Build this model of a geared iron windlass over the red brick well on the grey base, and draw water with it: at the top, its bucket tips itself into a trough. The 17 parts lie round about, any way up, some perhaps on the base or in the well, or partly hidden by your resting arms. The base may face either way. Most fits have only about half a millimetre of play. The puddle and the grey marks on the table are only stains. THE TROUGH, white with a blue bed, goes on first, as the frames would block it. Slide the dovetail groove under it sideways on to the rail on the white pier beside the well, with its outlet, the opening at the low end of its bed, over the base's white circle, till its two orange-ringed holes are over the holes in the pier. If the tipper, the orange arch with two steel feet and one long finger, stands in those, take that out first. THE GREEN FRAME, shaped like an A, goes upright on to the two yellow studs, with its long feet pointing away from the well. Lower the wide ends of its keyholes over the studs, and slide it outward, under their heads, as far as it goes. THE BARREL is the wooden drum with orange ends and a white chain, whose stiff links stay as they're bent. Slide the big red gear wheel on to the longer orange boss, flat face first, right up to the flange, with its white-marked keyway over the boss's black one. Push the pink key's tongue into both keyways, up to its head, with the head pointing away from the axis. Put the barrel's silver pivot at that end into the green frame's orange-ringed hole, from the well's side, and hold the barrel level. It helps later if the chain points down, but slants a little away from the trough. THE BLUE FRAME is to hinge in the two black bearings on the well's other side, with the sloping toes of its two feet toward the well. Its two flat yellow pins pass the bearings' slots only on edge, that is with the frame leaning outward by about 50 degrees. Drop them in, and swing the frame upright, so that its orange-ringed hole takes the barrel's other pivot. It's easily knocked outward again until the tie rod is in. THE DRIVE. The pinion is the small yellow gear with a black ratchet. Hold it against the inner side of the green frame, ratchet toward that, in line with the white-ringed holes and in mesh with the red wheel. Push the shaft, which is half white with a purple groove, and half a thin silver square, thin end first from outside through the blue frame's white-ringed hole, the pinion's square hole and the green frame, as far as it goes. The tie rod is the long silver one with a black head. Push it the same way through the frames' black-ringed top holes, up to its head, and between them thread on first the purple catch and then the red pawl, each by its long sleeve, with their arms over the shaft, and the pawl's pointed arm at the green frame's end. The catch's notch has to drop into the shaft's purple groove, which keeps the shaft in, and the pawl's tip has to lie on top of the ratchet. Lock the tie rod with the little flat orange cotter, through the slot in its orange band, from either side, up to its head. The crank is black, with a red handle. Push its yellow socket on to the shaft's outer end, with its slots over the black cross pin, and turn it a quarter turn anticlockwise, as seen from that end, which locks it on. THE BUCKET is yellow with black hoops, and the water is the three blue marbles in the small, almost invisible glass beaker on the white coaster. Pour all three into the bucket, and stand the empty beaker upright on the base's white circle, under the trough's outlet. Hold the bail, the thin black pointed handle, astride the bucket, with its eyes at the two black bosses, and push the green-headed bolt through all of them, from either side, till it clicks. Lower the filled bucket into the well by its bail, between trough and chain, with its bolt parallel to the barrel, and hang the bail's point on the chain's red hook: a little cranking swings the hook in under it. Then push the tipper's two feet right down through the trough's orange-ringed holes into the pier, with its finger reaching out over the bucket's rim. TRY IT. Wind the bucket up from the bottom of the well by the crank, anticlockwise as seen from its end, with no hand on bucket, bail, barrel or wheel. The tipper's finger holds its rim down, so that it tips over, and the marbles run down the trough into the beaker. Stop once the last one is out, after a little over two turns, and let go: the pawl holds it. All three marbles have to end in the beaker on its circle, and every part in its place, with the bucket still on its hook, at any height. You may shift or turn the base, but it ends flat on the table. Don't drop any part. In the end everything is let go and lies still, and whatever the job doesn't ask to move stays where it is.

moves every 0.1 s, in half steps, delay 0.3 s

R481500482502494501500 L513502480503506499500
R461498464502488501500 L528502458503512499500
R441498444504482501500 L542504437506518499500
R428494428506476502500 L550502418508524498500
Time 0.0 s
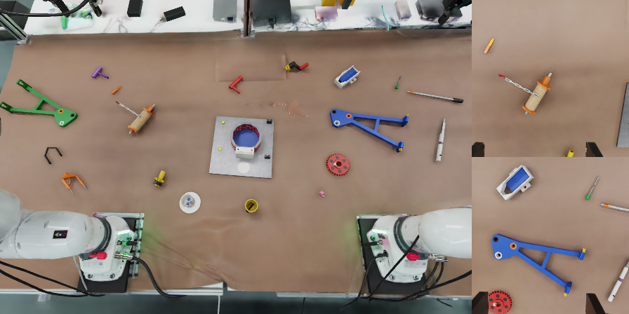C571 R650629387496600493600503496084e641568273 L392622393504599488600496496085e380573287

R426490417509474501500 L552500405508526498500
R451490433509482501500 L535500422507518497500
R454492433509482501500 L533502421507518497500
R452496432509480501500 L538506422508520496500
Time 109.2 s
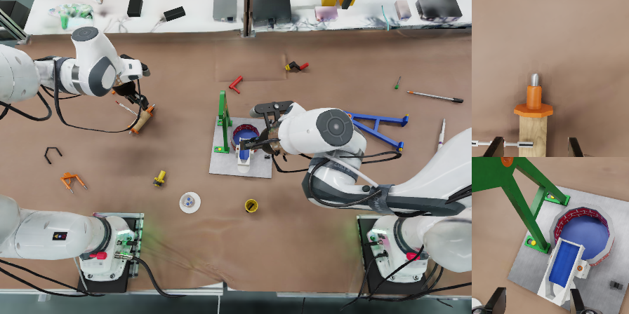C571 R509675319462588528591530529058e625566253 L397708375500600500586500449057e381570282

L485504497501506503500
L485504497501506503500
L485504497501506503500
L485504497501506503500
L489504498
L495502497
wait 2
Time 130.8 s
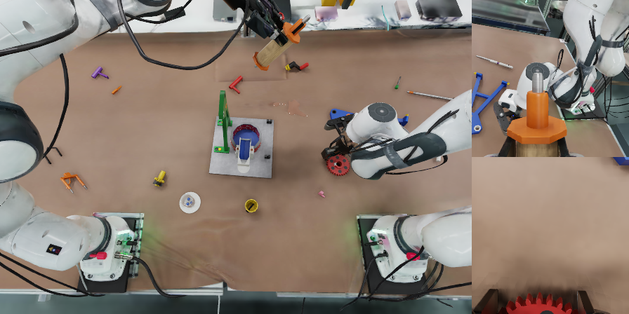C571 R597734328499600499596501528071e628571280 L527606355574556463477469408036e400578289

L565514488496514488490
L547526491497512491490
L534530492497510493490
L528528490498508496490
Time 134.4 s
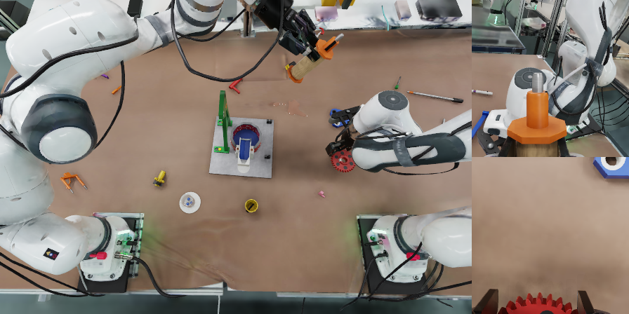C571 R597718329499600498595502530071e632566262 L548615352575544450458474413036e413594301

R465318527508474517490
R470356523507480514490
R466352523506478516490
R463350523505474518490
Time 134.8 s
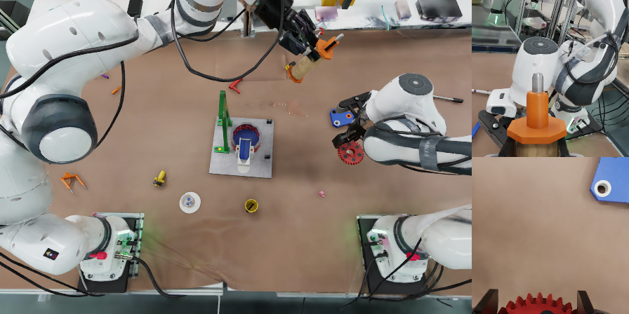C571 R596702330496600501593503537071e638565244 L548615352575544451458474413036e413594301

R458332527507470519490
R464362524503476517490
R463354523505476518490
R460348524505472518490
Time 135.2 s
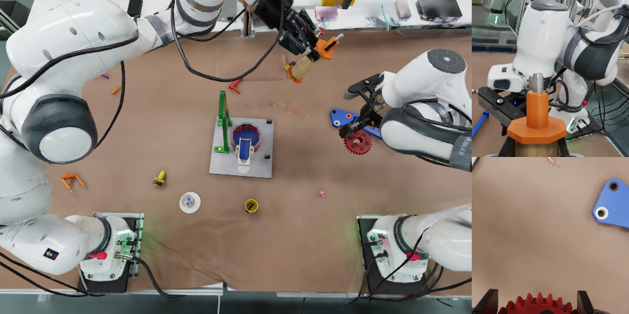C571 R593681333490599505588506548071e645568231 L548615352575544451458474413036e413594301

R455328528507468519490
R462360520503474517490
R461354522505474518490
R459348521505470518490
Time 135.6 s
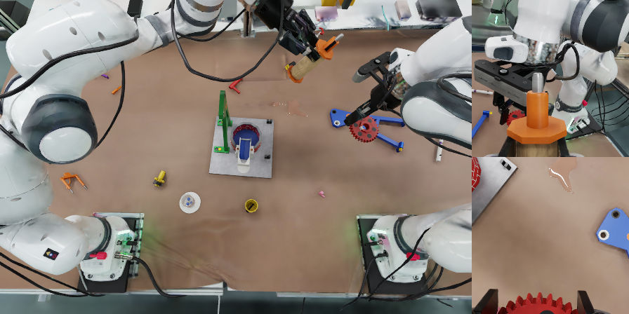C571 R589664337484598507581510558071e649569227 L548615352575544451458474413036e413594301

R454328525506466521490
R461360519503472517490
R460354524505472518490
R456352526505468518490
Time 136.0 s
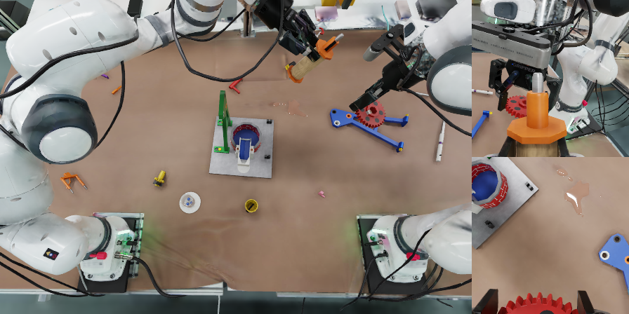C571 R585646340477597508573512567071e652570227 L548615352575544451458474413036e413594301

R447334532506462521490
R457368529504470515490
R449364536504468515490
R444360540503464517490
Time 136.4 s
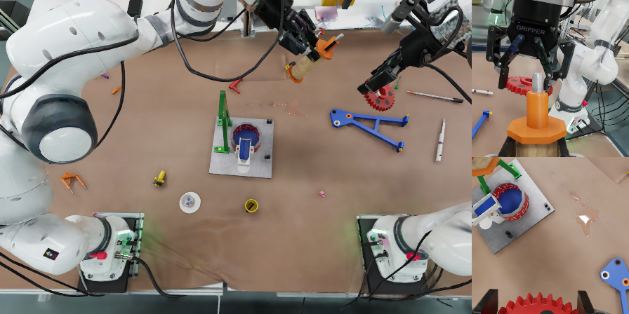C571 R581627342469595508563514577071e653569228 L548615352575544451458474413036e413594301

R432346544506458521490
R427338548507454522490
R442378540506464516490
R445416535504470512490
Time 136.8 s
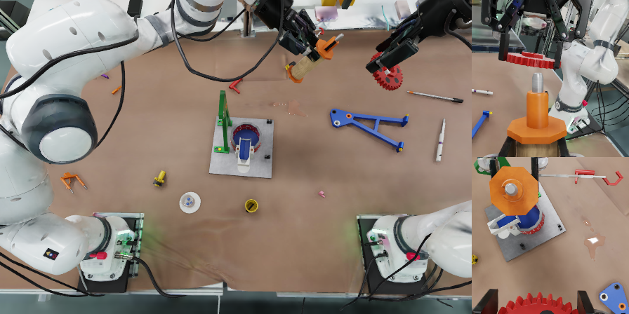C571 R576610345461592507550515585071e653568233 L548615352575544451458474413036e413594301

R447448529503474509490
R447462522503476509490
R457466517502480508490
R465474513502486508490
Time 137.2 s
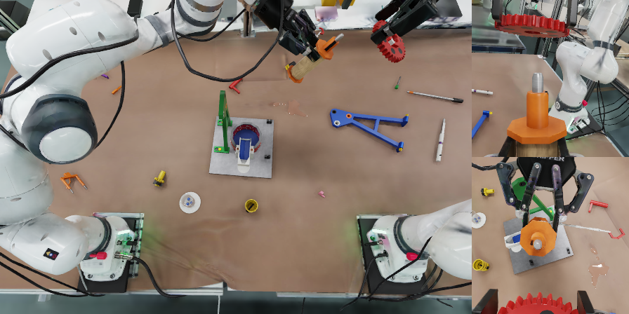C571 R570596349454589504537515592071e650566241 L548615352575544451458474413036e413594301

R472478510501488506490
R476482508501490506490
R474484507501492506490
R474488507503492507490
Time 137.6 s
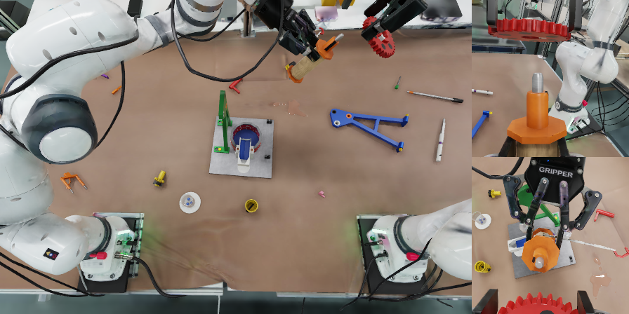C571 R565596351452588502530515594071e648566246 L548615352575544451458474413036e413594301

R473490508503494507490
R476488508503494507490
R477484509503494507490
R478480507503494507490
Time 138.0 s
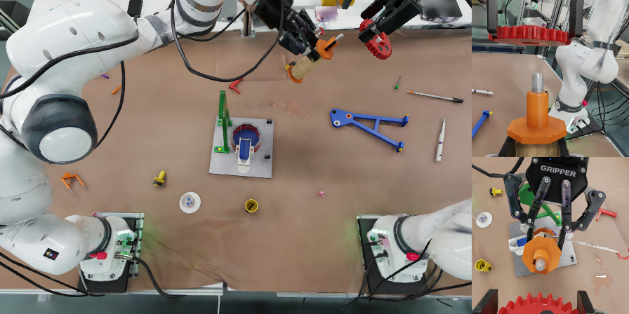C571 R564597351452588500529515594071e648565246 L548615352575544451458474413036e413594301

R478478507504494508490
R478476507504494508490
R480476508504494508490
R480476508503494507490
